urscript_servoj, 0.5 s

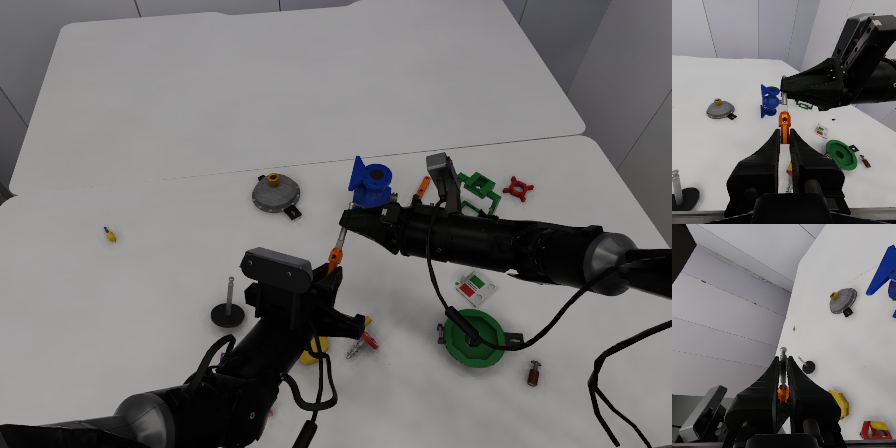R joints 20 102 -52 -60 -46 103, 374 -17 213, 48 85 -23, 27 -39 -88, 7. L joints -54 92 -36 -32 -36 11, 316 20 180, 78 -51 -35, -48 -86 17, 9. Camera 14 44 688, 60 -6 -80, -10 -99 0
servoj([0.3556, 1.7818, -0.9116, -1.0522, -0.7949, 1.7985]) # right
rq_move(237) # right
servoj([-0.9344, 1.6064, -0.6327, -0.5579, -0.6264, 0.2005]) # left
rq_move(231) # left

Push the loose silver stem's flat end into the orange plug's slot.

servoj([0.3765, 1.7809, -0.8822, -1.0100, -0.8016, 1.7591]) # right
rq_move(255) # right
rq_move(255) # left
